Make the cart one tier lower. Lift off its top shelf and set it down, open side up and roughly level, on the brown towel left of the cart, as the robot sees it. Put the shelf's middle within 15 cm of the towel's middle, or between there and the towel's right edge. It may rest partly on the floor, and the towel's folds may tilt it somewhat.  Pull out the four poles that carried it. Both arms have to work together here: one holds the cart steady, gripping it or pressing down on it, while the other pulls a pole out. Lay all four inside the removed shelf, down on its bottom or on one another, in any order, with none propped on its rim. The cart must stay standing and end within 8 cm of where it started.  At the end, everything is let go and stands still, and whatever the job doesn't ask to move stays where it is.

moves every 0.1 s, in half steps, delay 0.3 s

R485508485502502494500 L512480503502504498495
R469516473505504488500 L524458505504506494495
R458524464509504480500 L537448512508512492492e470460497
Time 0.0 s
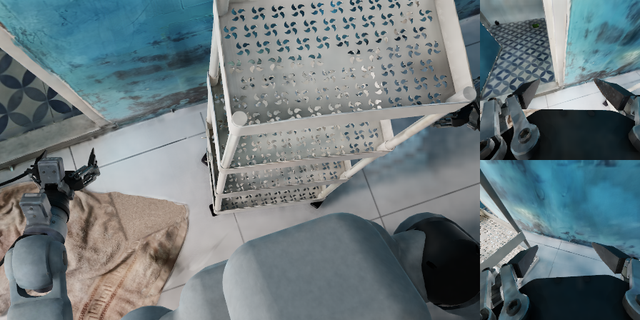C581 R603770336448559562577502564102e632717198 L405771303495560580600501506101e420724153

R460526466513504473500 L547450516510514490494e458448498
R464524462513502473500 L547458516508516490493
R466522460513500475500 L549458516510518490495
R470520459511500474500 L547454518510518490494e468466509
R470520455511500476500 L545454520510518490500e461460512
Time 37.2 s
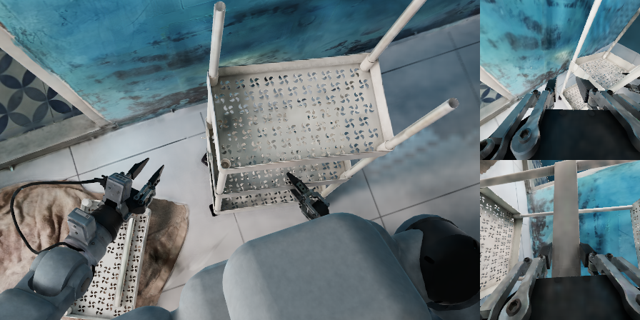C581 R525786288438517577498402521045e620713183 L455760293545549575589483458037e389666176

L536390544527512489500
L536390542527512489500e494508510
L534388540529512489500e493510514
L534392534526514491500
L530392533525514489500
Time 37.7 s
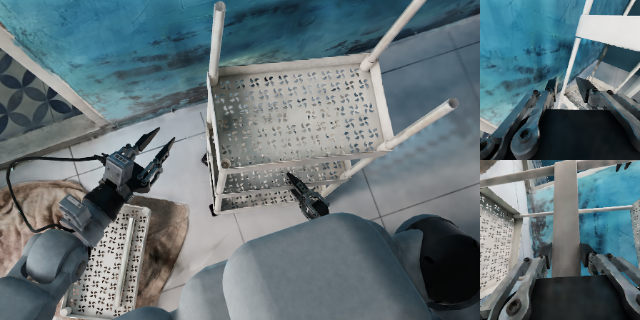C581 R525786288438517577498402521045e620713183 L465732305557524578582485445037e388668176

L524386535527514489500
L523386531529514489500
L521384529529514489500
L519382527527516489500
L515382527527516489500
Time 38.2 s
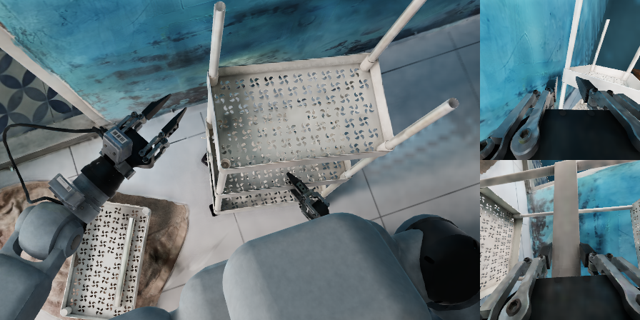C581 R525786288438517577498402521045e620713183 L473705312568501573573490432037e386674180

L515384525525516489500
L517388523523518489500
L523418525518512493500
L525448529510506496500
L517474517
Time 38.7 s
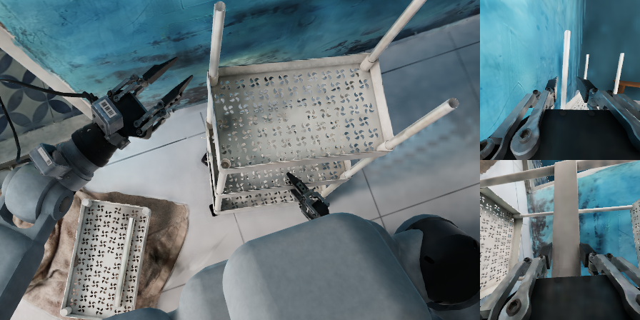C581 R525786288438517577498402521045e620713183 L478678317578480560560497420037e383684190

L504484506e502520510
L498494502e502514502
L498498502
hold
hold
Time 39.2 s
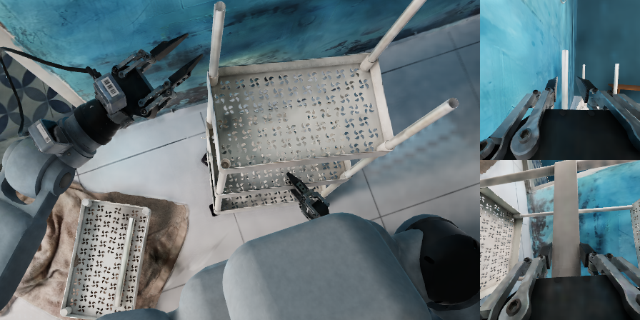C581 R525786288438517577498402521045e620713183 L482671320579476556558499418037e382691198

L498496502
hold
hold
hold
hold
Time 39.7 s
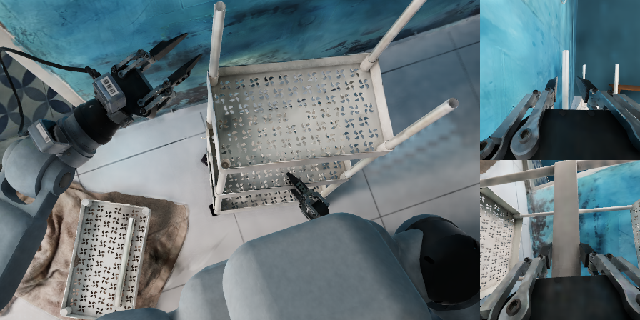C581 R525786288438517577498402521045e620713183 L481671320579476557558499419037e382692198

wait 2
L516496509
L529492519
L539484524502500500493
L541482526502500500493
L539484522502500500491
L533488520502500500495
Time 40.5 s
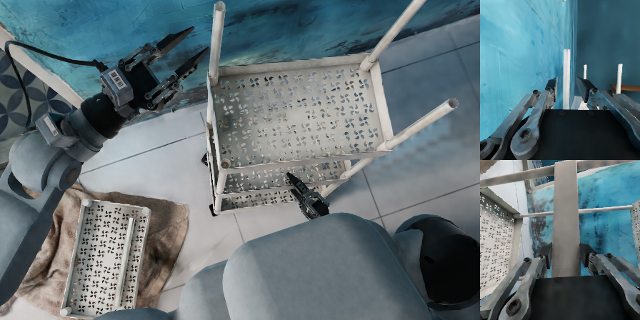C581 R525786288438517577498402521045e620713183 L485671323579477557559499419036e382695202

L518492511500500500470
L506496504500500500472
L500498500500500500482
L500498500500500500485
L500498500500500500485
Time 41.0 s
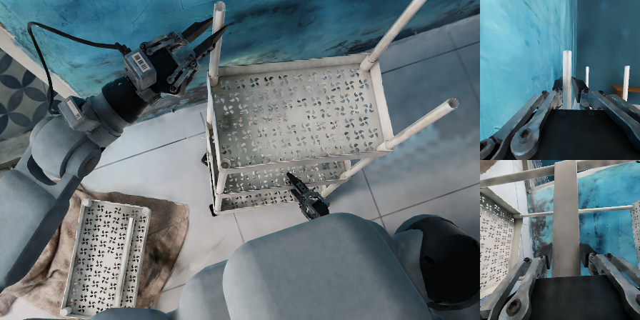C581 R525786288438517577498402521045e620713183 L492668328579476557559500419015e383701212

L500498500500500500485
L502474502
L504448504
L506428500
L506430500e503508526
L504464500e503510516
L500484498
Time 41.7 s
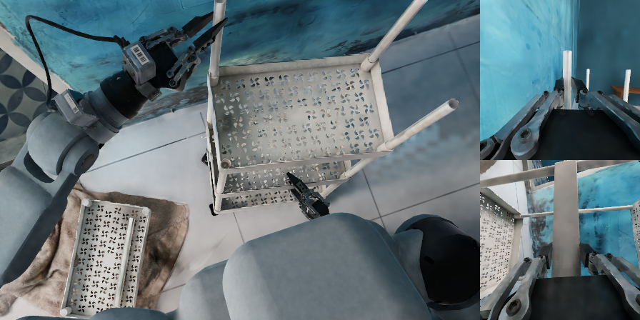C581 R526786288438517577498402521045e620713183 L493661329579477557559499419015e383701214

hold
hold
L477512487498496508490
L455522474495494514490
L459542474489494516490
L477562481485494515490
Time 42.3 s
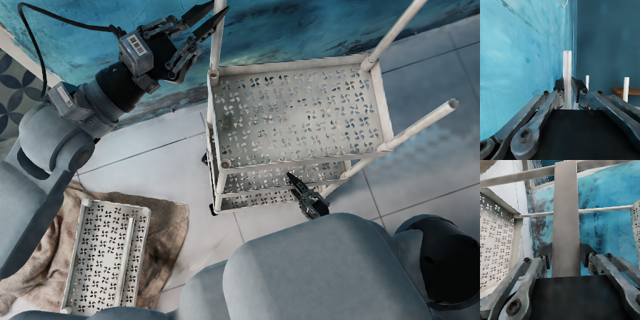C581 R526786288438517577498402521045e620713183 L492657328579478558559500419015e383700214

L485568483483494513490
L485572481483494511490
L481574479483494511490
L483572479484496509490
L483570479484496509490
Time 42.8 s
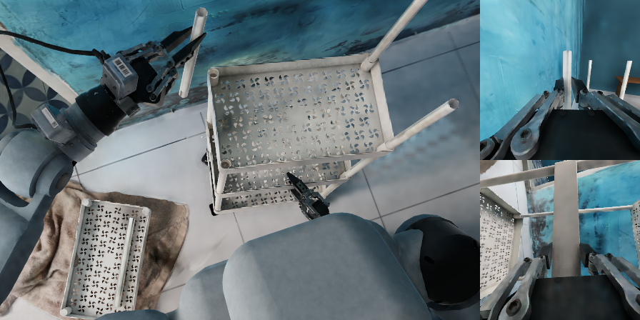C581 R526786288438517577498402521045e620713183 L485668324577493564564500423015e382691200

L481572479484494509490
L481570479484494509490
L481570477484496509490
L479572477484496509490
L479570477484494509490
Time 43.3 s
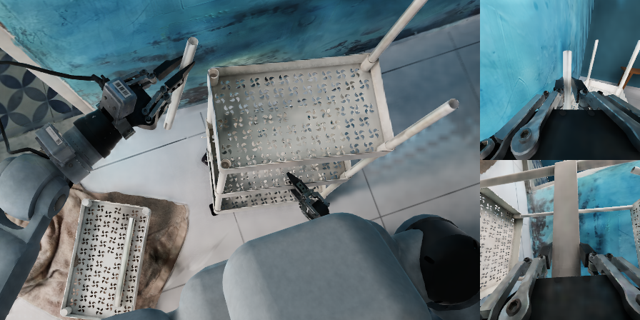C581 R526786288438517577498402521045e620713183 L479687319573510568568494427015e383682188

L479570475484494507490
L479570475484494507490
L479568477484494507490
L479568475486494507490
L477570473484494509490e511458486
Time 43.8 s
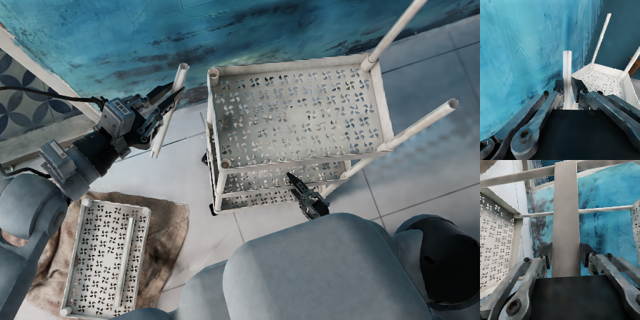C581 R526786288438517577498402521045e620713183 L473703314568524569573490432015e386674180

L479568475484496507490e508458490
L479564475486496507490
L475568475486494507490
L475566475486494507490
L477566473486494507490
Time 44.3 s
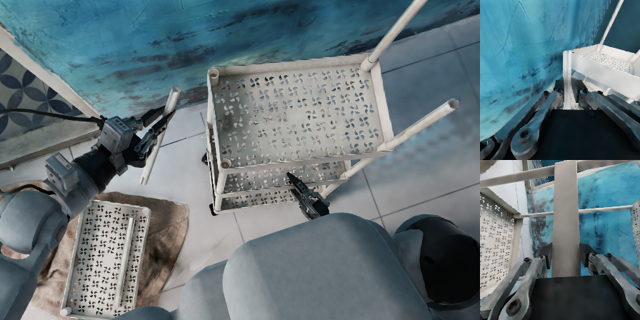C581 R526786288438517577498402521045e620713183 L468718309563536569576487437015e388667176

L475568473484494507490
L477566473484494507490
L475566473486494507490
L473568473486494507490
L473566473486492507490
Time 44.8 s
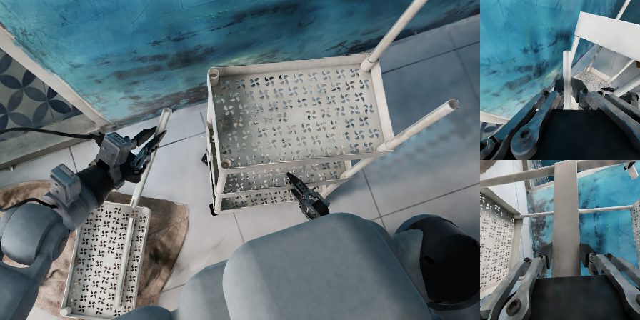C581 R526786288438517577498402521045e620713183 L461734303556549567581485443015e390662175

L473566473486492507490
L475566469486494507490
L473564471486494505490
L473566471486494505490
L471568471486494507490
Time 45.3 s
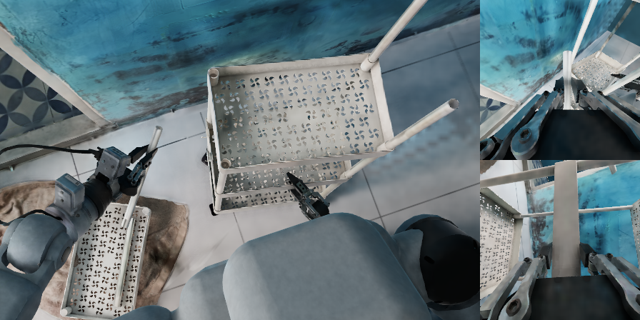C581 R526786288438517577498402521045e620713183 L454751296548561563585485450015e390660176

L475566471486494507490
L475564471486492507490
L473566469486492507490
L473564469488494507490
L473564471488494505490
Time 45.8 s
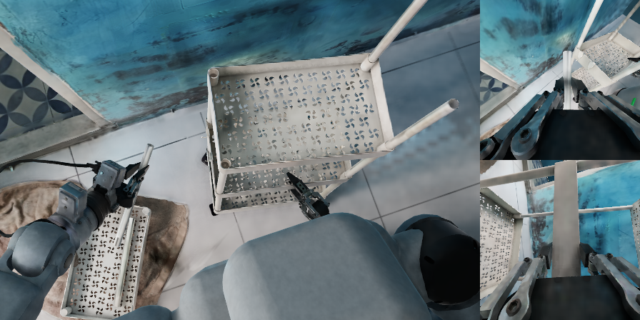C581 R526786288438517577498402521045e620713183 L448765291541570559589485456015e389661178

L473566469486494505490
L473564469486494507490e491512516
L473562469488492507490e491512516
L471562469488492507490
L473562469488494507490
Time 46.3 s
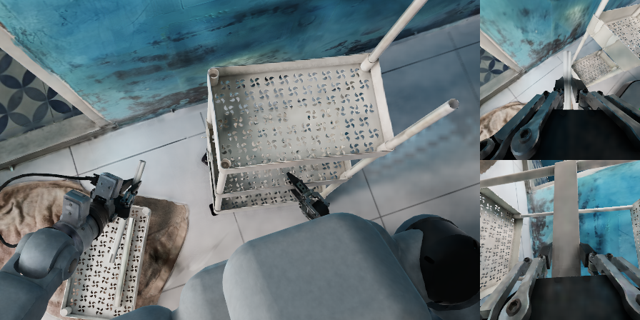C581 R526786288438517577498402521045e620713183 L440783283532579552592487464015e387665181

L472562467490494508490
L472564467490492508490
L472562467488492507490
L474562467488494507490
L470562465490494508490
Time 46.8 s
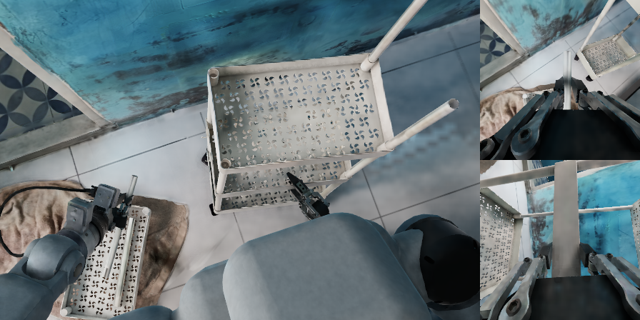C581 R526786288438517577498402521045e620713183 L433796277524585547595490470015e385670183

L472562465490494508490
L472562465490492510490
L472562465492492510490
L474560463492494508490
L470560463494494508490
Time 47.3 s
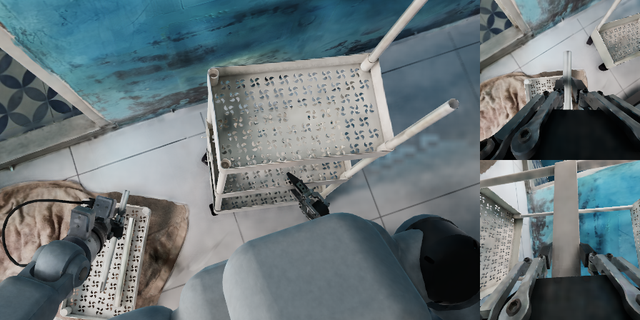C581 R526786288438517577498402521045e620713183 L426811270514590541597495477015e384677185

L470562463494492510490
L472562461494492510490
L478562465496494508490
L475566469500496510490
L479566469500496510490
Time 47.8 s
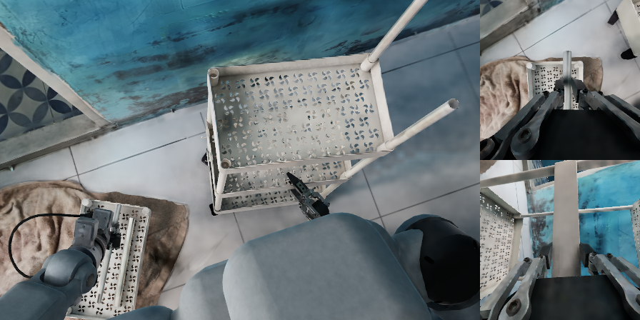C581 R526786288438517577498402521045e620713183 L418827261503593536599503484015e384687186

L489568475
L497562488
L498554494
L498536496e512534491
L498530494e511528488
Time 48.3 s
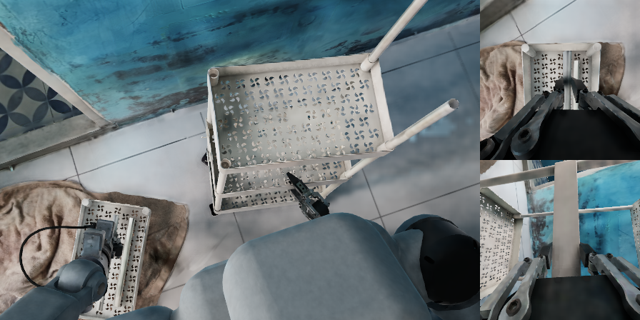C581 R526786288438517577498402521045e620713183 L414842257497593536599509487015e386697186

L498528496
L500526496
L500520500
L500518498
L502518498
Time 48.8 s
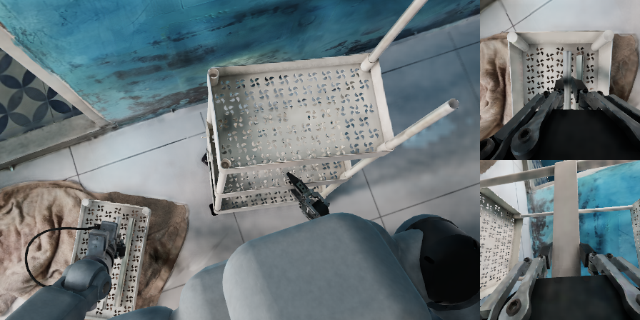C581 R526786288438517577498402521045e620713183 L414850256497593536599509487015e388705186

L502516498
L502516500
L502512500
L502506500502500500514
L500500500502500500513
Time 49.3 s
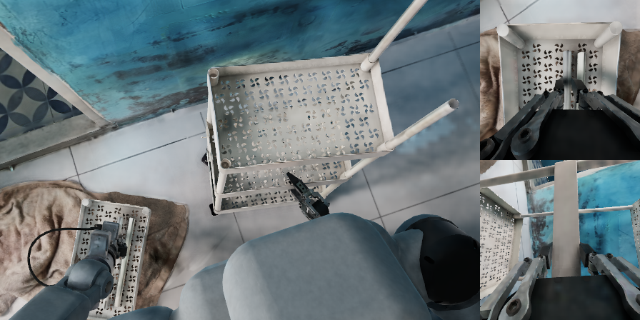C581 R526786288438517577498402521045e620713183 L413854256497593535599509487015e389708186

L502500498500500500511
L502502496
L502502496
hold
hold
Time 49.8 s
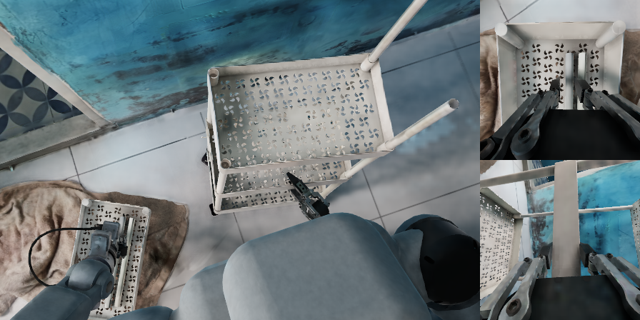C581 R526786288438517577498402521045e620713183 L413855257496593536599509487026e389709186

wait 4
L500474500
L500446500
L505414512500502496500
L519396523500504492500
L534390542503508488500
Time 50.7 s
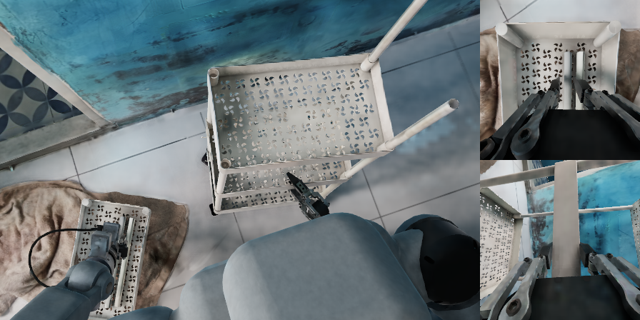C581 R526786288438517577498402521045e620713183 L414852255497593536599509487026e388706186

L546394554505512482500
L549396558505514480500
L543398556505514482500
L545396556507514482500
L546396554507514480500
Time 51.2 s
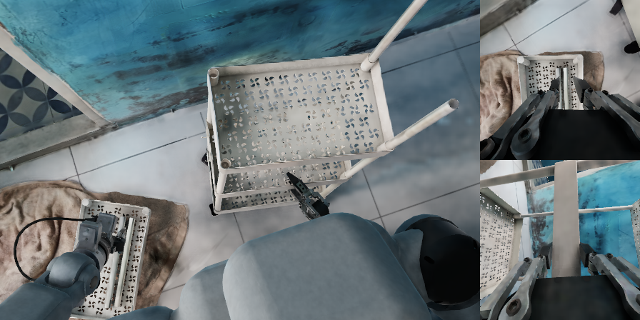C581 R526786288438517577498402521045e620713183 L422826262511593535598496480026e384687185

L546396554507514480500
L542396554509514482500
L542396550511514482511
L544396546511514482511
L544394544511514482508
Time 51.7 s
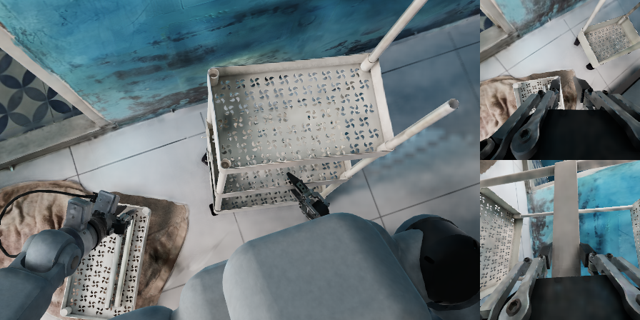C581 R526786288438517577498402521045e620713183 L433804272530589535593481469026e384676185

L542392544511514482500
L540394542511516482500e504468502
L542394540513516483500e504470504
L542396534513514483500
L545396530513514481500
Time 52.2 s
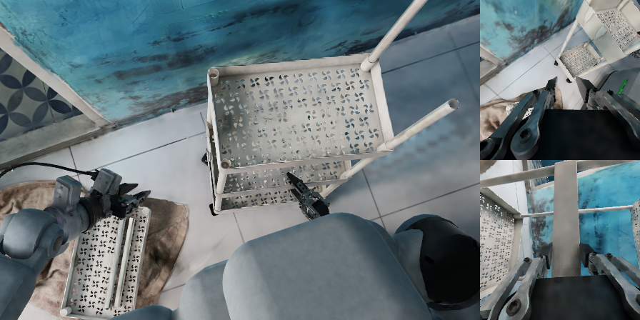C581 R526786288438517577498402521045e620713183 L446775282551578537582467454037e385668183

L545392532517514483500
L543392532517514483500
L545392528517514483500
L547392528517514481500
L549392524519514481500
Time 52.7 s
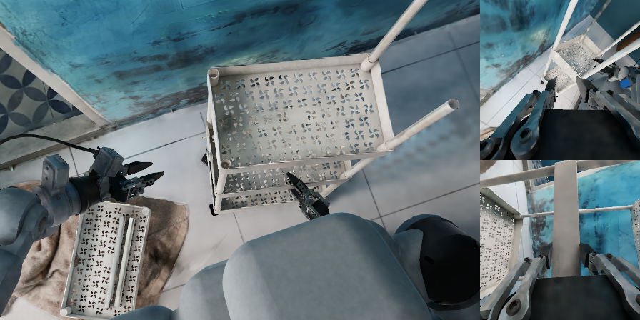C581 R526786288438517577498402521045e620713183 L457752288567565537571460442037e386665183

L549392522519514481500e496522506
L551394518521514483500
L555396515521514481500
L560396511521514481500
L562394511523514481500
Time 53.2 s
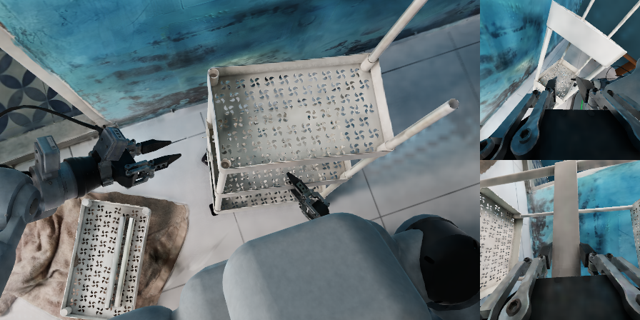C581 R526786288438517577498402521045e620713183 L470726293581546535555458428037e385671183

L568396507525514479500
L572400503525514479500
L576406502525514479500
L580410500525514479500
L576428496523512483500e505554566
